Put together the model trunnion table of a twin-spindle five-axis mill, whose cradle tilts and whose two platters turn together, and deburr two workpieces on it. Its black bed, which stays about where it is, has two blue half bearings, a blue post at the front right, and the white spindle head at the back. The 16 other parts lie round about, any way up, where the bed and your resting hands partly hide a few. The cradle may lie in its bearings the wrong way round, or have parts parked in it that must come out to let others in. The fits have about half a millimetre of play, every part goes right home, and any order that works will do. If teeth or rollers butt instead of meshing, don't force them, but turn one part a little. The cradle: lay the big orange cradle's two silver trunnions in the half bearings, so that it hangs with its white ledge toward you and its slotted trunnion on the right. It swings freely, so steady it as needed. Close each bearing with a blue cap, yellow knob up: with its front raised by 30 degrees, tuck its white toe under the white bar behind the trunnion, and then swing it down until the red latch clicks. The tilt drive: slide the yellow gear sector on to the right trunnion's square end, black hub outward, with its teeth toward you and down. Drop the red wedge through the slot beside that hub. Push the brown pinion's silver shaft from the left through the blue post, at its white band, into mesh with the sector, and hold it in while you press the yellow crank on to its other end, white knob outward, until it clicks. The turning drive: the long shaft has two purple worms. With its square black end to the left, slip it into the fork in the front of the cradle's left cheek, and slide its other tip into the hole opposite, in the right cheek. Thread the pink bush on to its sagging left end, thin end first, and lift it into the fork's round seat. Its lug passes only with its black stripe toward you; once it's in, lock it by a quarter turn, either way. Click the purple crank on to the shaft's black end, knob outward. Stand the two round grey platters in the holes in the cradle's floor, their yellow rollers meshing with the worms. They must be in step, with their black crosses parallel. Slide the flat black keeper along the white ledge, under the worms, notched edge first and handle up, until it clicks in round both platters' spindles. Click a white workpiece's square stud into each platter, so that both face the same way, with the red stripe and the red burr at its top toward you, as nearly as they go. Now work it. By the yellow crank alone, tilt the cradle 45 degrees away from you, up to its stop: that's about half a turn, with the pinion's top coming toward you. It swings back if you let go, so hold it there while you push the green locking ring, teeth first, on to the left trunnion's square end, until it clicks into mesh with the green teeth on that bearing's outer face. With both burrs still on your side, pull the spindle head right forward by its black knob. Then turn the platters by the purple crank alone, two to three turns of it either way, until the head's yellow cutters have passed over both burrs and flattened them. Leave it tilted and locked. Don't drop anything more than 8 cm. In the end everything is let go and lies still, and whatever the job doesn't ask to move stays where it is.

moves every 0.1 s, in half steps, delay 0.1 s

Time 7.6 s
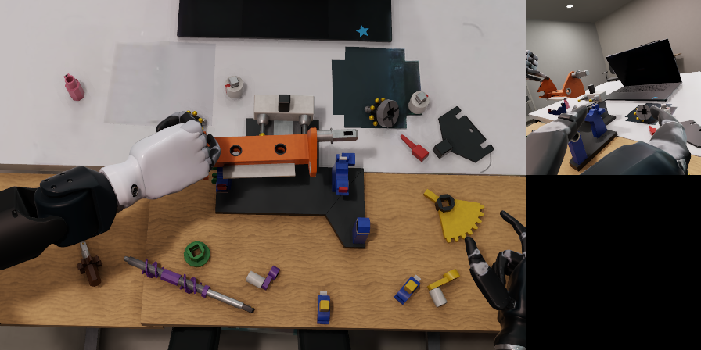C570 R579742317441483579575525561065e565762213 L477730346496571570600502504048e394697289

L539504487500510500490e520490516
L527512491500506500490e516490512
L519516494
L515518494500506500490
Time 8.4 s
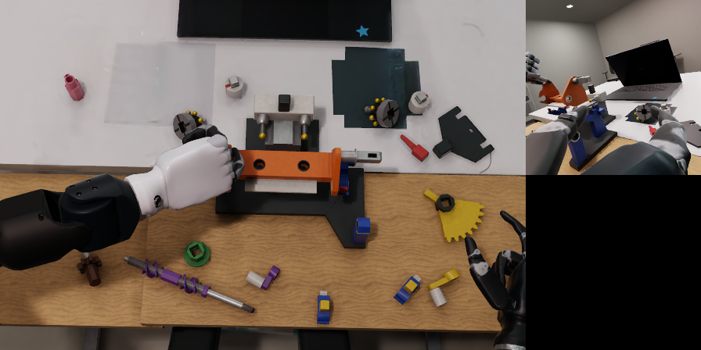C570 R579742317441483579575525561065e565762213 L484733343500571571600502497048e398698292

L504518500
L504512498
L504508498
L502506500
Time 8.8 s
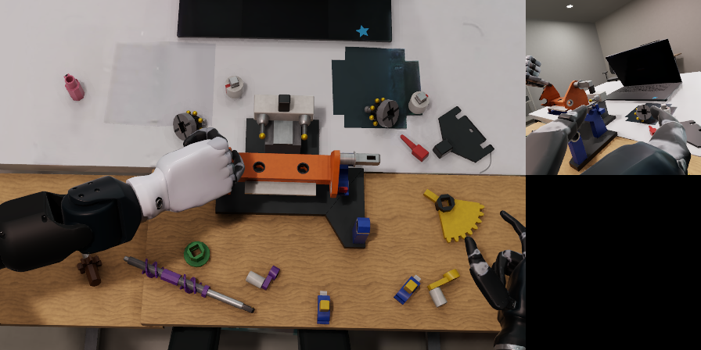C570 R579742317441483579575525561065e565762213 L484735343500571570600502498048e399699292

L502506500
L502506500
L502504500
hold
hold
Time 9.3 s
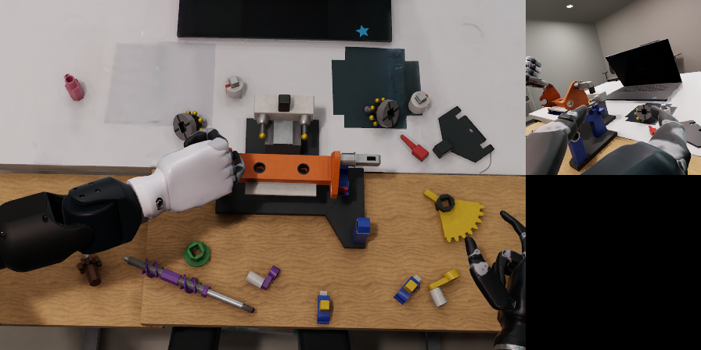C570 R579742317441483579575525561065e565762213 L484736343500571570600502498048e399700292

hold
L504498503
L505494507
L505494507
L502494504
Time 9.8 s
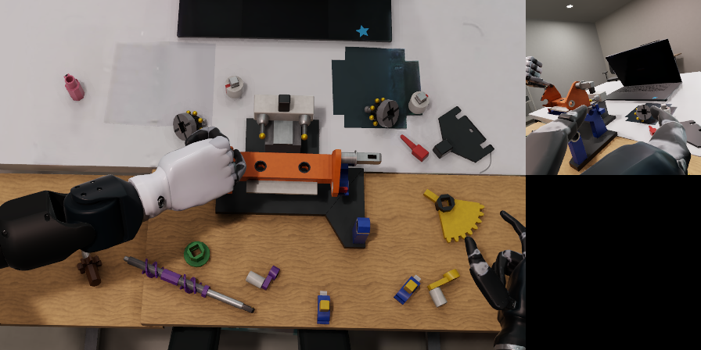C570 R579742317441483579575525561065e565762213 L485736344500571570600502498048e399700292

L502496502
L502496500
L502496500
hold
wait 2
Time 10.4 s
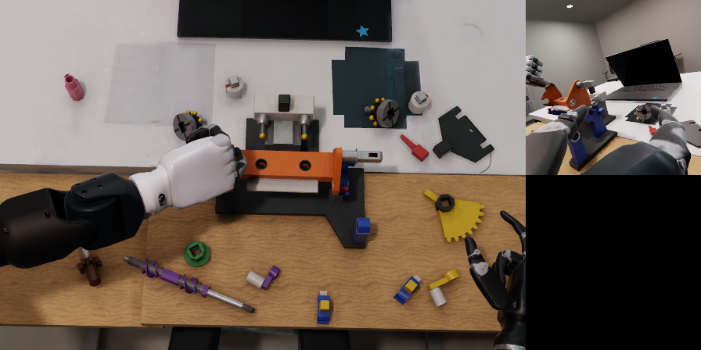C570 R579742317441483579575525561065e565762213 L485735344500571570600502498048e400700292

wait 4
L500510500
L500522500
L500520498
L498522498
L496526498
L496530497
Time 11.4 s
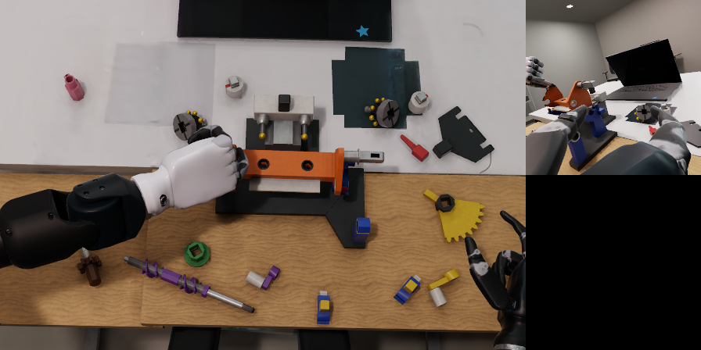C570 R579742317441483579575525561065e565762213 L486736344501570571600501497048e400701292

L496526497
L494526497
L494532497
L494536497497498504490
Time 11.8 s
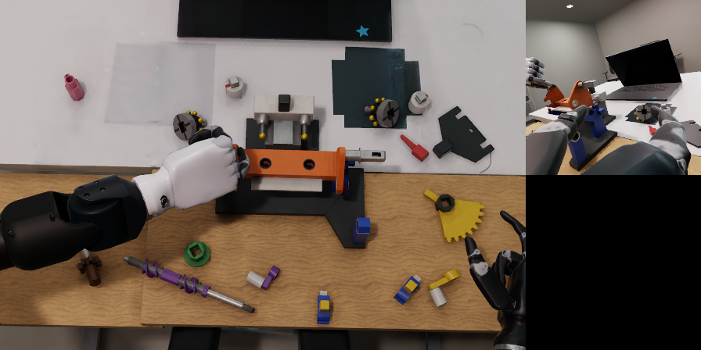C570 R579742317441483579575525561065e565762213 L486737345502569572600500497048e400702292

L493536495495498505490
L493532493495500505490
L493522495497500504493
L494518497
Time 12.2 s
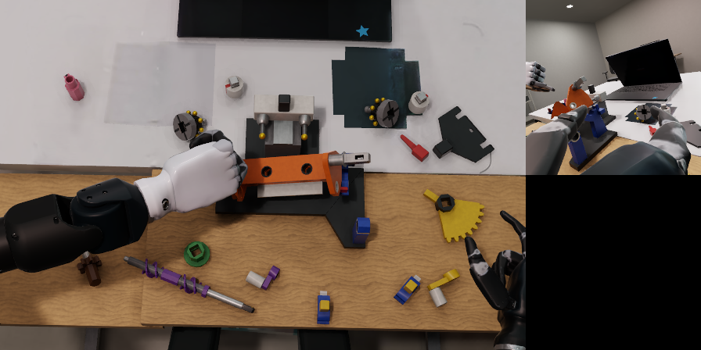C570 R579742317441483579575525561065e565762213 L486740345502570571600500497030e400704292

L494516497
L500500500500500500500
L500500500
hold
L498504500
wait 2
L488526481507500473521
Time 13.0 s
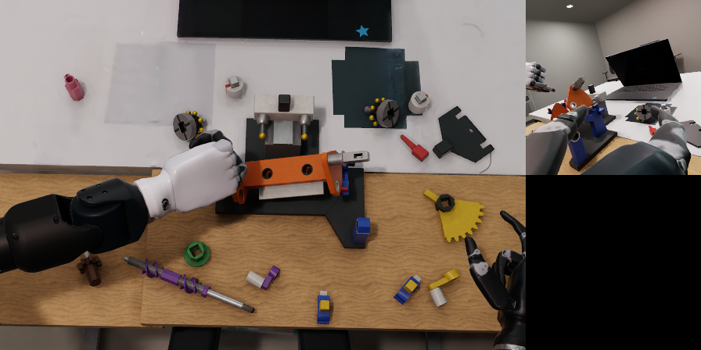C570 R579742317441483579575525561065e565762213 L486741345502570571600500497030e400705291

L477550462514500446521
L466584456504496447525
L465592464499496458518
L481564494499496476510
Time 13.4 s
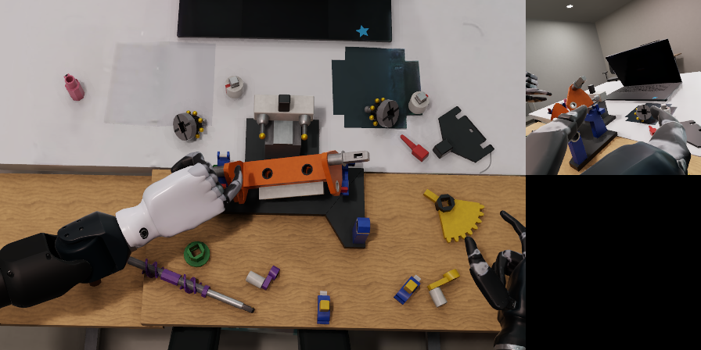C570 R579742317441483579575525561065e565762213 L484746340524559577595469494055e396718282

L500546514497496492500e520550481
L506518515e515528494
L505504505
L500504498
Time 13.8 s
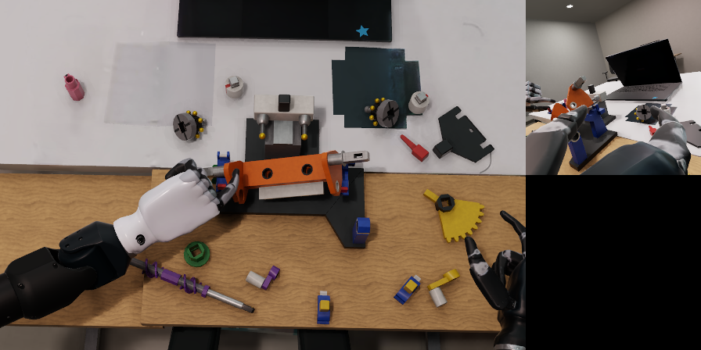C570 R579742317441483579575525561065e565762213 L483753341527557578592462496058e397727278

L500504498
L500504498
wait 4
L502504504
L503508510
L505508511
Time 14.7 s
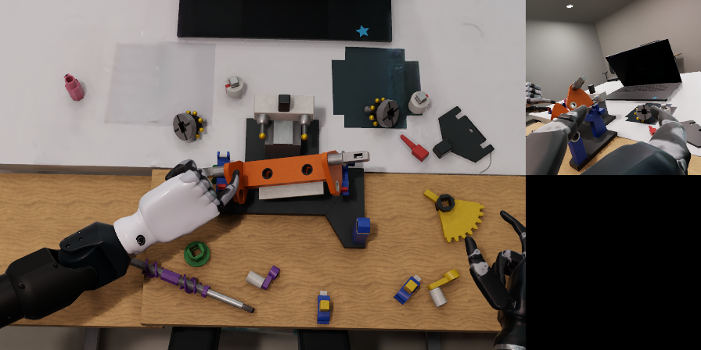C570 R579742317441483579575525561065e565762213 L483754342527558577592462496059e397728278

L503504510
L505502507
L507502509e510512499
L507500507500500498469e510512499
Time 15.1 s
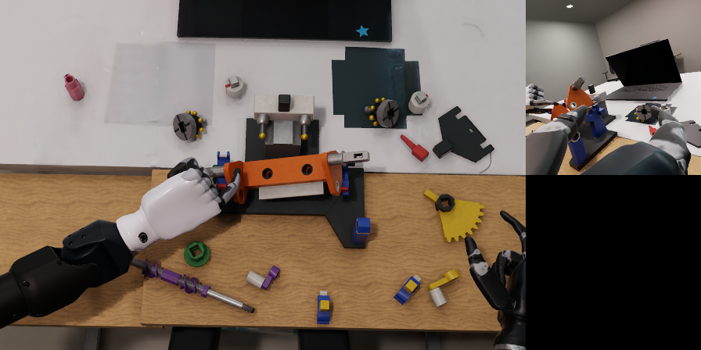C570 R579742317441483579575525561065e565762213 L484755343527558577593462496059e399729278

L503494506500500498469
L504496500500500498487
L504496500500502498487
L504496500500500498487
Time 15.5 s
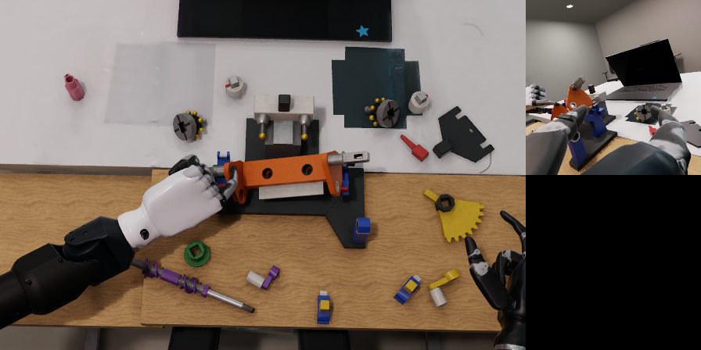C570 R579742317441483579575525561065e565762213 L484756344526558577593463497048e400730278

L504494500
L504496500
L504496500
L504496500
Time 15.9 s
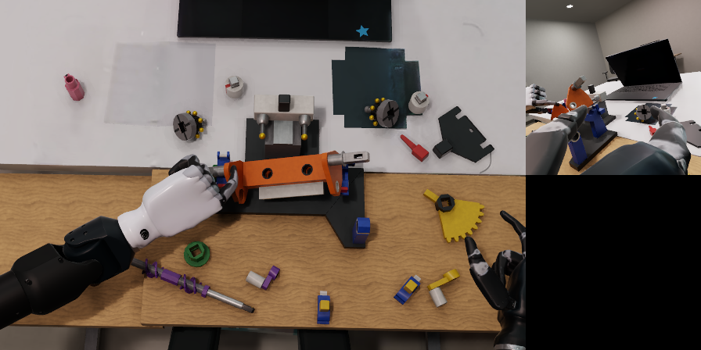C570 R579742317441483579575525561065e565762213 L484756344526558577593463497048e399729278

L504498500
L504498500
L504498500
L504498500
L500486498498500504490
L498476498497500510490
L500456496496502519490
L502442496495502525490
L505430495496502531490
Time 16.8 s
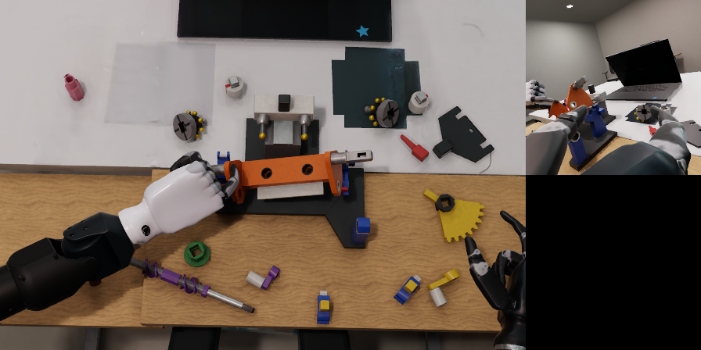C570 R579742317441483579575525561065e565762213 L484752343520563575596470499048e398724280

L508426497496502533490
L514426500496504533490
L518424500496504533490
L508434501499504528490
